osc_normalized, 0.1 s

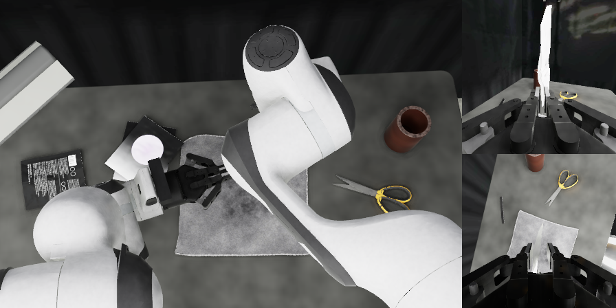R 501 -78 362, 4 -19 -98, -97 -26 1, 23. L 478 41 185, 28 -96 -3, -96 -28 6, 5. Camera 152 49 1268, 32 -1 -95, -4 -100 0

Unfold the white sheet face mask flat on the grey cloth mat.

[0.014, -0.151, -0.025, 0.011, -0.002, -0.020, 0.47, 0.005, -0.046, 0.025, 0.060, 0.139, 0.051, 0.99]
